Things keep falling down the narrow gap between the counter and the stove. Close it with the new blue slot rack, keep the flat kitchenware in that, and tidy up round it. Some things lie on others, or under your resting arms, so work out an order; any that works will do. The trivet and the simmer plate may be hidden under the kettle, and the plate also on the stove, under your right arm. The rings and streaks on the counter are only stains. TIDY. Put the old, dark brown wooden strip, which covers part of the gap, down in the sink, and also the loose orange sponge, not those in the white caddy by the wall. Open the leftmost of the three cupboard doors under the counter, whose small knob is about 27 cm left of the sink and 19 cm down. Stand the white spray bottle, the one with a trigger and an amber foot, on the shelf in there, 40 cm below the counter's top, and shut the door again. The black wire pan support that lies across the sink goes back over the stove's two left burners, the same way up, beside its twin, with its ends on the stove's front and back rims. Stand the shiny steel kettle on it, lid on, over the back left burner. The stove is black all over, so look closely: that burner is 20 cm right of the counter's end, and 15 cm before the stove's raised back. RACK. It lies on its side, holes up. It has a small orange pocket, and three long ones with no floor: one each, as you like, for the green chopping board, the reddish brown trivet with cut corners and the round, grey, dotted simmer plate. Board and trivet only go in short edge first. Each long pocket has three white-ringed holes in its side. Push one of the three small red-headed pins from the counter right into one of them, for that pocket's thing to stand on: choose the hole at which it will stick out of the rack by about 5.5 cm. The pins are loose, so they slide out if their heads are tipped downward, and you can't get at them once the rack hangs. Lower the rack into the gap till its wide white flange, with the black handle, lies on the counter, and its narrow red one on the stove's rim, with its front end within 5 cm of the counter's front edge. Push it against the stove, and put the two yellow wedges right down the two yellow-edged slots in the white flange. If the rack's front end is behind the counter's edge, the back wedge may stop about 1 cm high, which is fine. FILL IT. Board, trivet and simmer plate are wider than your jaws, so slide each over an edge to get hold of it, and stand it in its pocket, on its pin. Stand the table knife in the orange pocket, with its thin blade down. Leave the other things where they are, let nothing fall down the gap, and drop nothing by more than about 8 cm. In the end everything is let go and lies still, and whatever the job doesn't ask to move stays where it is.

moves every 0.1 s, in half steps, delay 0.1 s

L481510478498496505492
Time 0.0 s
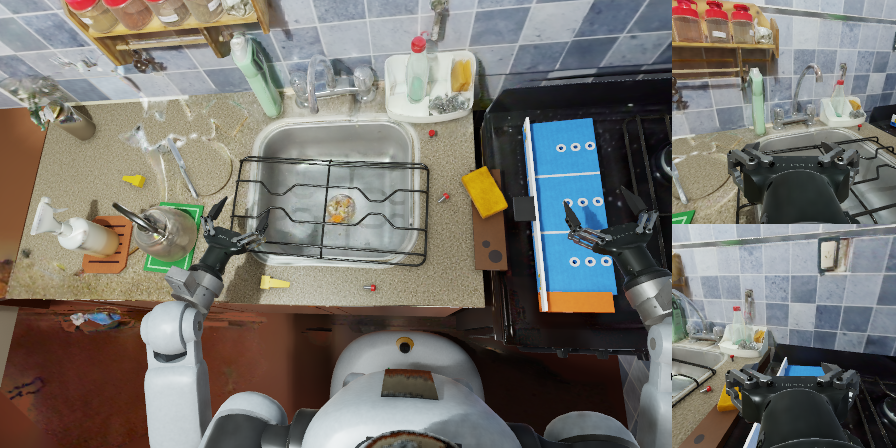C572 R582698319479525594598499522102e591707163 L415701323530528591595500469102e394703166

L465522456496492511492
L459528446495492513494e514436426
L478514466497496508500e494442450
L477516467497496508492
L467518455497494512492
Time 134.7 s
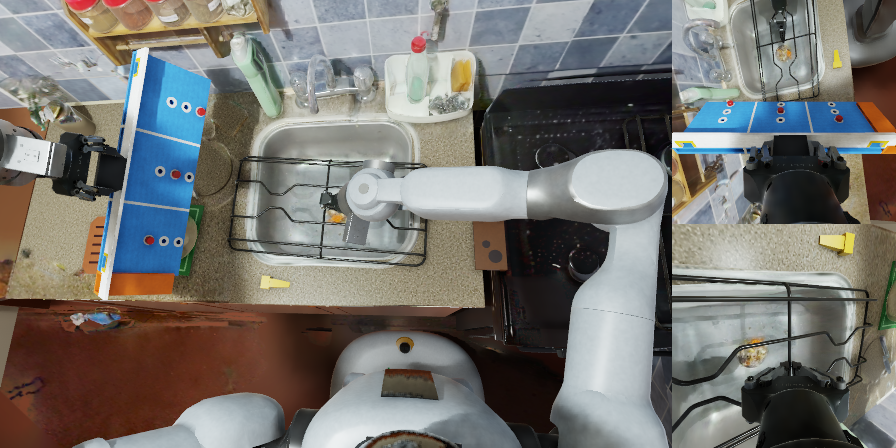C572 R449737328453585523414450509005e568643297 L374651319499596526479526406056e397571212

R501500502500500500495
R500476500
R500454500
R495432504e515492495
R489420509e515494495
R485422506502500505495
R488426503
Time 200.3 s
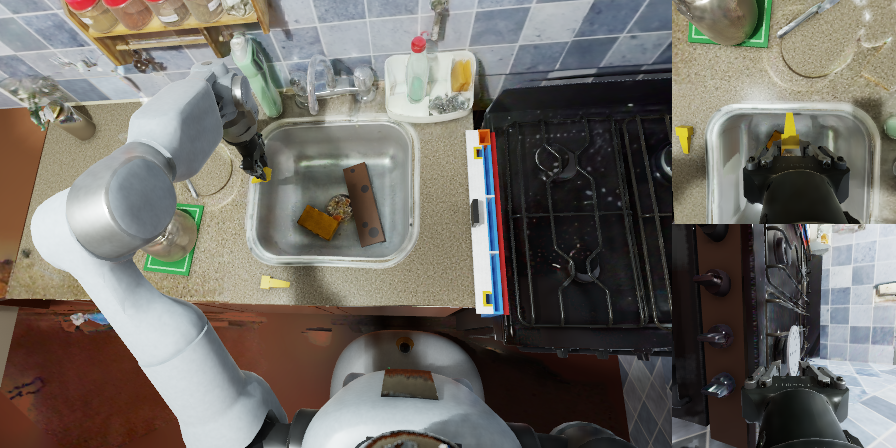C572 R655733257503529596501404529029e601650141 L417724345498600491501509600030e415593279

L575498487499498487490
L551498491499498494490
L551500491499498494490
L565498489500496489490e491498495
L575498487500496489490e491498495
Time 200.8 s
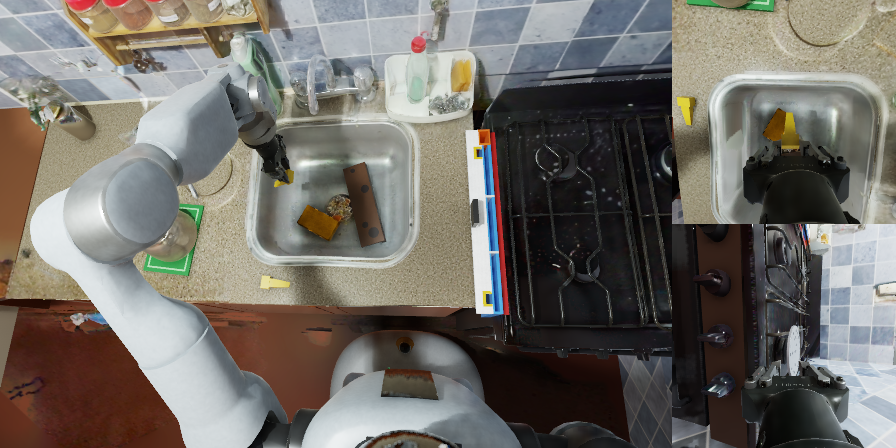C572 R655733257503529596501404529029e601650141 L432723343506599490500510600030e416591278

L551498491500498491490
L551498491500500491490
L563496490501498488490
L575496487501496487490
L550498489499498492490
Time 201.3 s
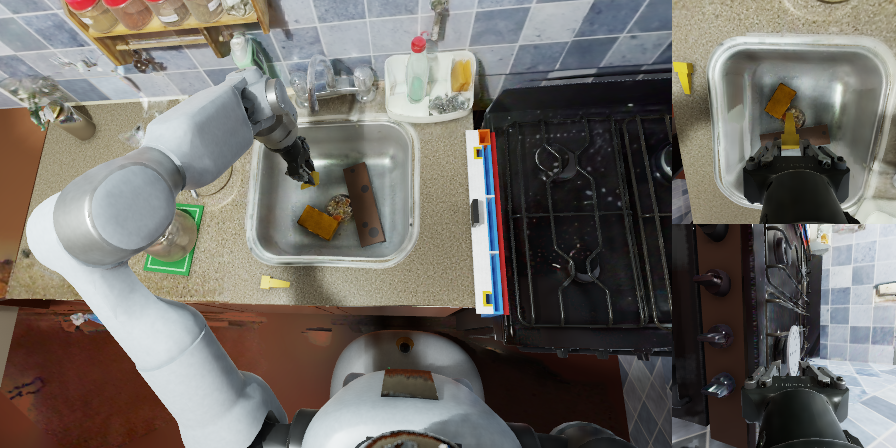C572 R655733257503529596501404529029e601650141 L448722340516598492498509600030e415591278

L549498492499500494490
L565498493501498488490
L576498493501498487490e493508503
L547500492499498492490
L551500497500498491490
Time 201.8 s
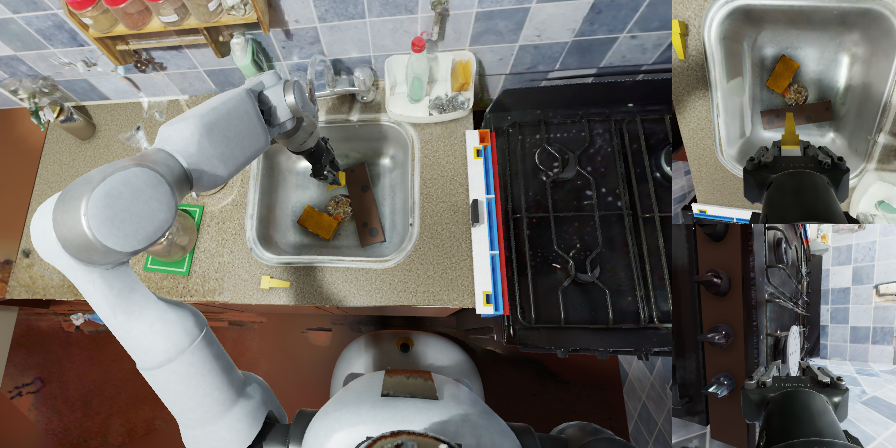C572 R655733257503529596501404529029e601650141 L462722339524597492498509600030e415592278

L564498502501498488490
L574498500501498487490
L548498501500498491490
L549498502500500491490
L564498507501500487490
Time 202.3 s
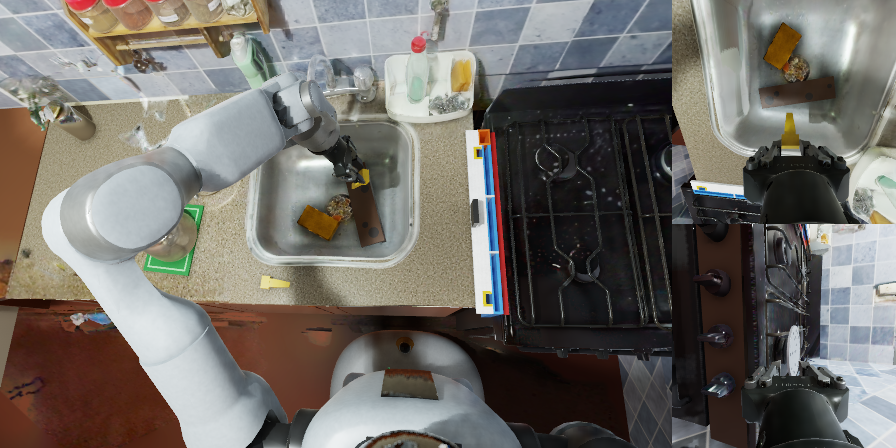C572 R655733257503529596501404529029e601650141 L477721340534594494497507600030e416594280

L576498508502500484490e497524519
L550498509502498490490e492520512
L550496509500498491490
L563494514501500487490
L574496514502500484490
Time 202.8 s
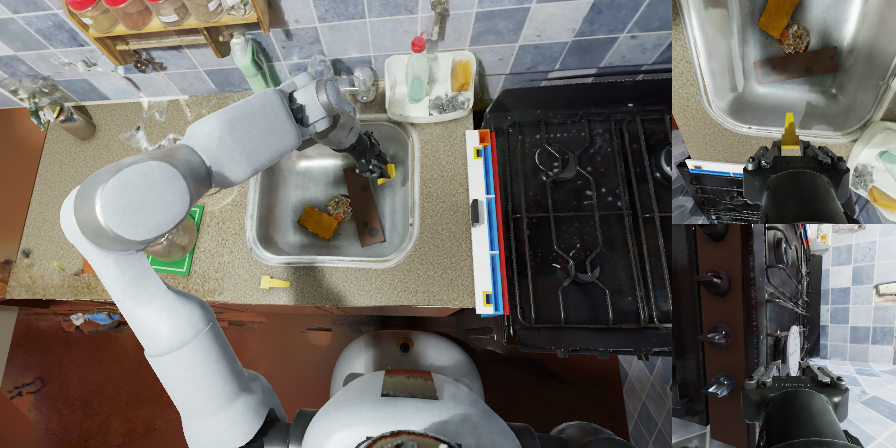C572 R655733257503529596501404529029e601650141 L493720342544590495497506600030e416598284

L549498511501498488490
L549498511501500488490
L563498518503500486490
L573498518502502484490
L549498513500500489490e499532518
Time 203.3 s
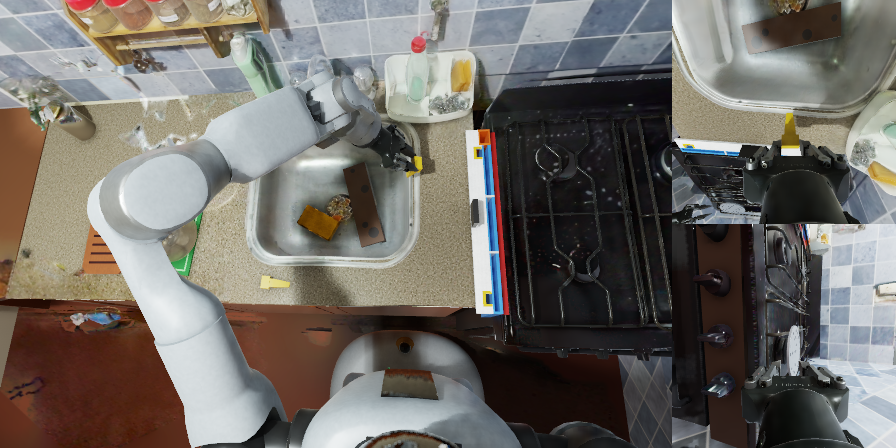C572 R655733257503529596501404529029e601650141 L508719346555584497498505600030e419604288

L547498517501500488490e497536519
L559498524502500484490
L570500526502502484490
L547500518501500488490
L546500521503500486490
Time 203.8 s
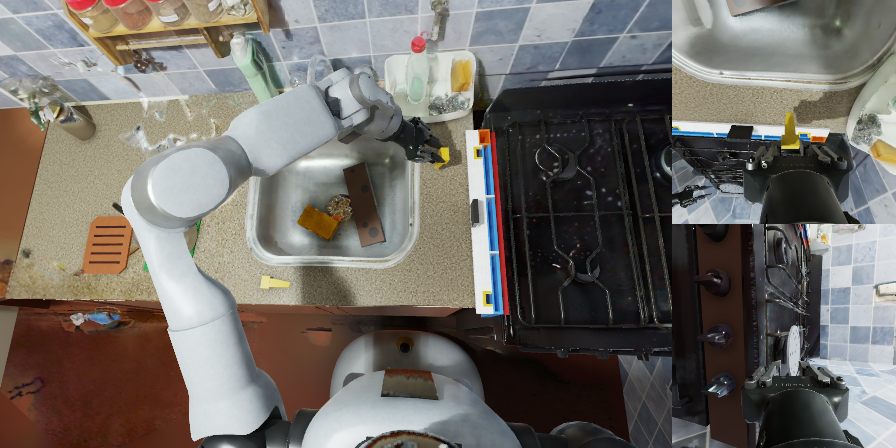C572 R655733257503529596501404529029e601650141 L522719350563577497500504600030e422613294

L560504526504502483490
L566508526502502484490e518560525
L546502521501500488490e505550517
L535504520500500489490
L533506520501500488490
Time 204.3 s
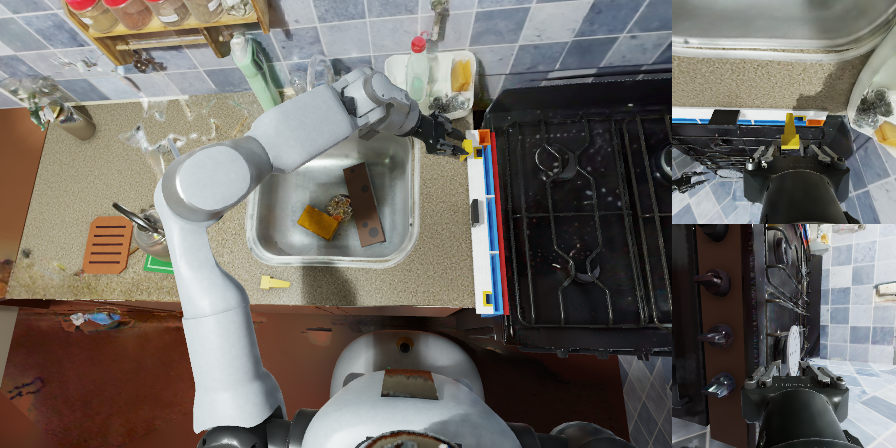C572 R655733257503529596501404529029e601650141 L535720355572569497502502600030e425623298

L533510516500500491490
L528506514501500493490
L523502512501500493490
L517502508e496532506
L516502506500500496490e493532505
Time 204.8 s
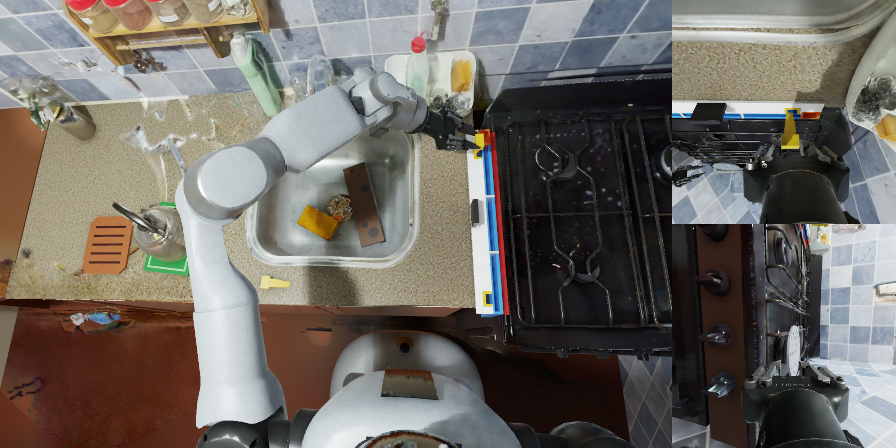C572 R655733257503529596501404529029e601650141 L541722358576565498503501600030e428630300

L515500509499500494490
L510504509
L514504507500500496490
L512500503
L504502500
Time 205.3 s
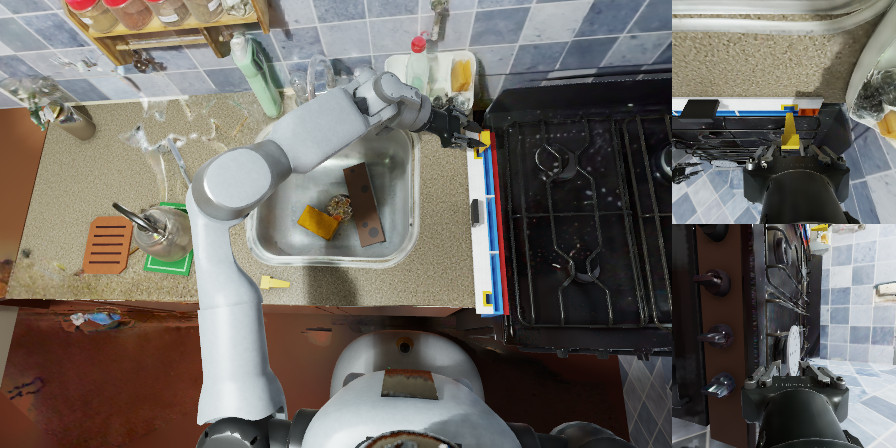C572 R655733257503529596501404529029e601650141 L544723360578562498503500600030e428634301

L503498501e494510501
Le494510501
hold
hold
hold
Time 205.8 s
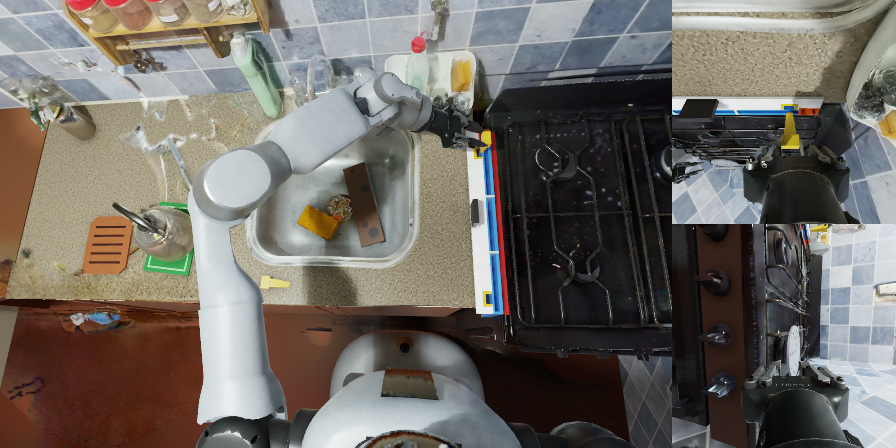C572 R655733257503529596501404529029e601650141 L544723360578562497503501600030e428636301

hold
L500510500
L497524499
L497536499
L500540500
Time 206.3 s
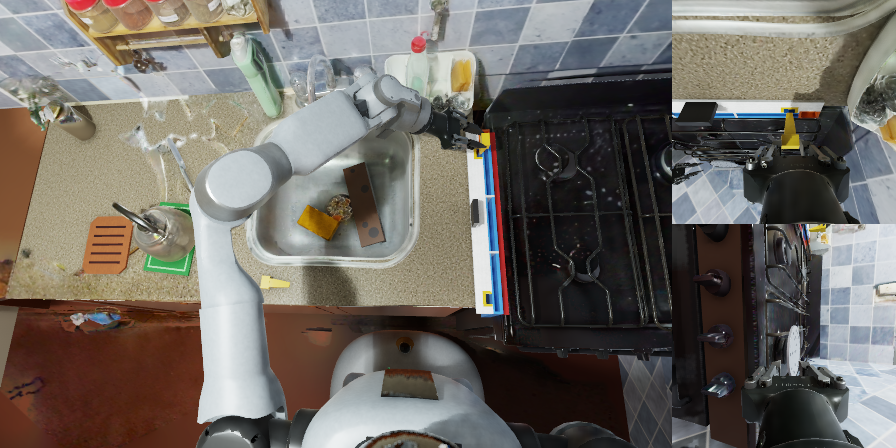C572 R655733257503529596501404529029e601650141 L544726360579562497503501600030e428638301

L502538499
L502532499
L501526502
L502522499
L502518499
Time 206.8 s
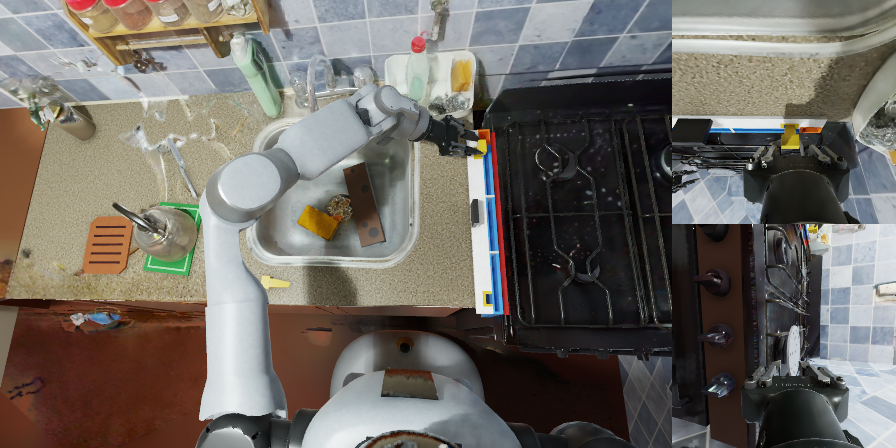C572 R655733257503529596501404529029e601650141 L544734360579562497502501600030e430643302

L502516499
L502512499
L502512499
L502514499
L502512499
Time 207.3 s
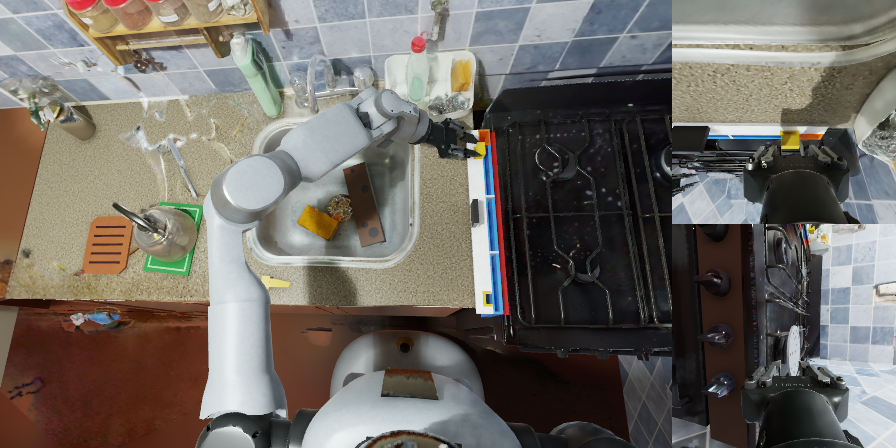C572 R655733257503529596501404529029e601650141 L544737360579562498502501600030e430644302

L502508499502500499517
L502504499502500499517
L502504499500500500515
L501502497500500500506
hold
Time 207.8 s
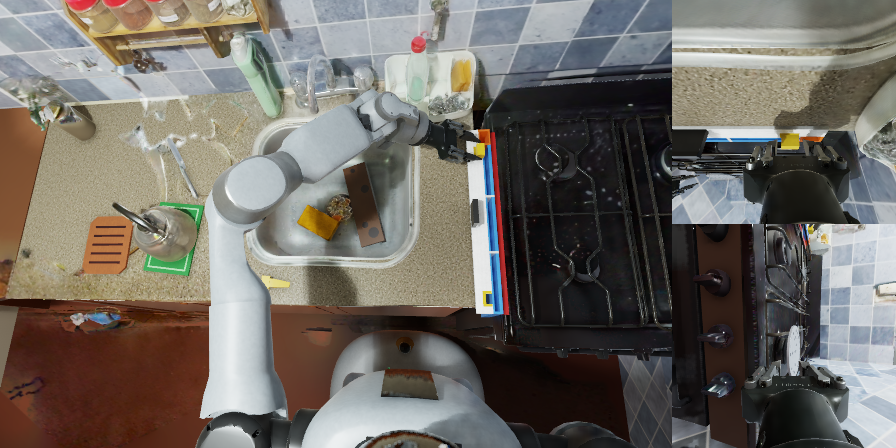C572 R655733257503529596501404529029e601650141 L544738360579561498502500600045e430645302

hold
hold
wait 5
L481466497
L463434496
L454440481502500505500
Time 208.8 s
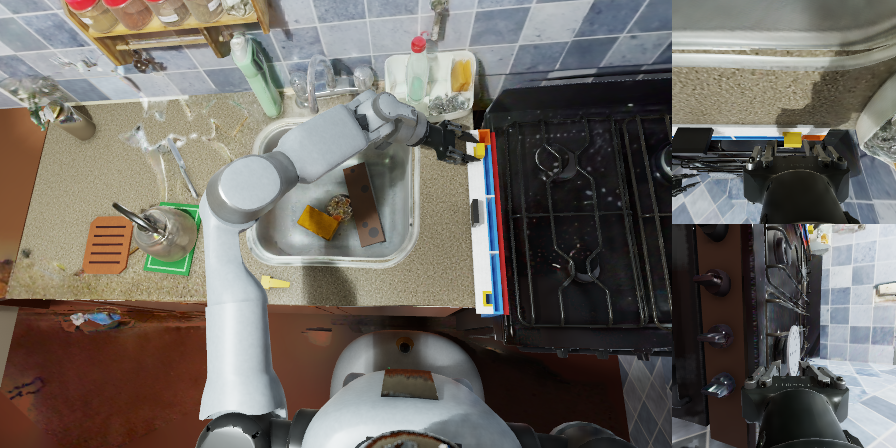C572 R655733257503529596501404529029e601650141 L540732360579562499502500600046e426641301

L457472451500502511500
L462494438499502512500
L458498444500502511500
L451500443502502510500
L446502443500502511500
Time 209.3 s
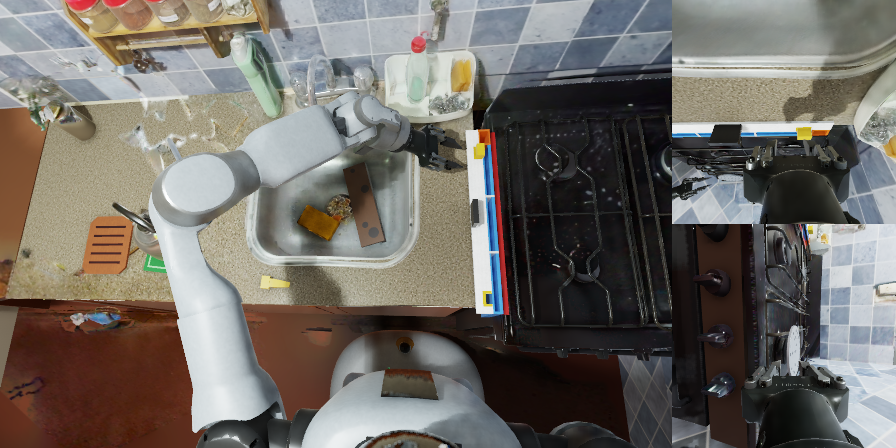C572 R655733257503529596501404529029e601650141 L528728349573568500502498600046e414628296

L466502458499502507500
L465502465501502506500
L448502462501500508500
L438500457500500509500
L463502466499502507500
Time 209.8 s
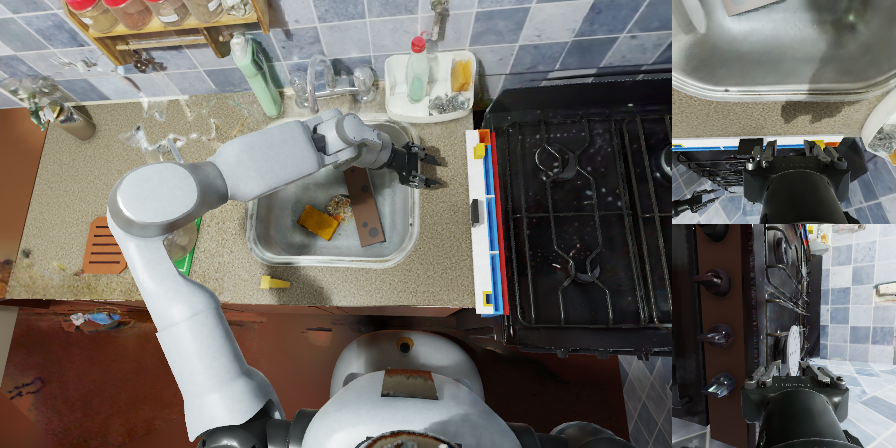C572 R655733257503529596501404529029e601650141 L515728339568573500503497600046e405621291

L461502471501502506500
L446500467501502506500
L434500464499500507500
L459500472
L459500472500502504500
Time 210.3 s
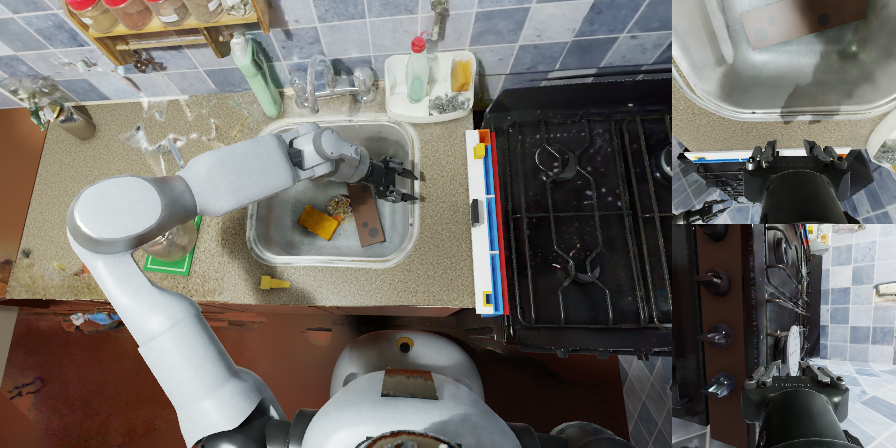C572 R655733257503529596501404529029e601650141 L503728332564577500503497600046e396616284

L444500468501502506500e474474470
L434500464499502507500e469472464
L460500474498502505500
L461500476498500505500
L445500469501502506500
